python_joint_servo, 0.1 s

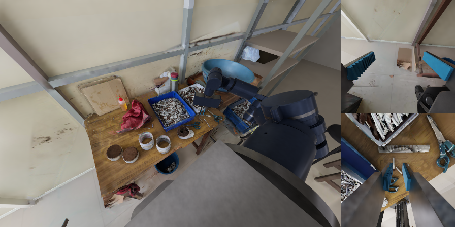R joints 134 -38 50 100 65 -103 -97, 407 -560 55, 0 0 -100, -77 -64 0, 18. L joints -49 -92 104 -120 24 36 -19, 414 424 -108, 72 -1 -69, 0 -100 1, 92. Torso joints 557. Base. Head -38 50. Camera 139 -50 656, 51 -41 -76, -62 -78 1
right.servo_j([2.331, -0.664, 0.872, 1.741, 1.137, -1.805, -1.695])
right.gripper.move(0.018)
left.servo_j([-0.863, -1.612, 1.819, -2.091, 0.423, 0.624, -0.333])
left.gripper.move(0.092)
torso.move(0.557)
base.move(0.000, 0.000, 0.000)
head.move(-0.663, 0.870)

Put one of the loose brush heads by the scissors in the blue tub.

right.servo_j([2.321, -0.673, 0.860, 1.726, 1.121, -1.780, -1.704])
right.gripper.move(0.024)
